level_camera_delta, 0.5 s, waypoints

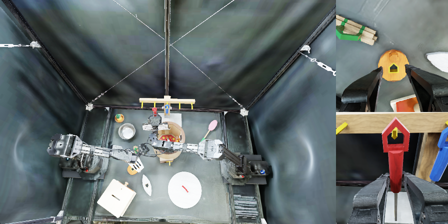R -69 1030 491, -6 19 98, 100 1 6, 17. L -194 1178 215, 6 100 4, 68 -1 -73, 34. Camera 1252, 1 90 44, 100 -1 0

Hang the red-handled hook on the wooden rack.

R499498508501501499483 L500500500500500500499
